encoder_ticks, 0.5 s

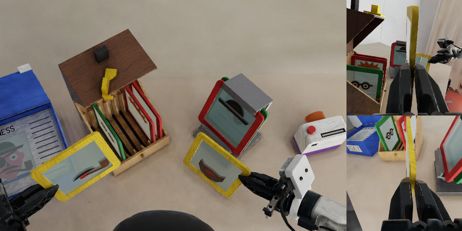R joints 3 -71 6 -19 69 10 35, 258 -121 118, 45 84 -30, 81 -53 -25, 5. L joints 23 42 45 -23 -67 22 -69, 188 200 207, 60 -78 18, -80 -57 17, 5. Camera -3 -3 859, 45 3 -89, 7 -100 1
2079,1237,2113,1829,2835,2159,2451,5,2312,2528,2557,1786,1281,2297,1265,5

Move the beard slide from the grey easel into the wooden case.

2058,1352,2237,1576,2679,2188,2115,0,2312,2528,2557,1786,1281,2297,1265,0
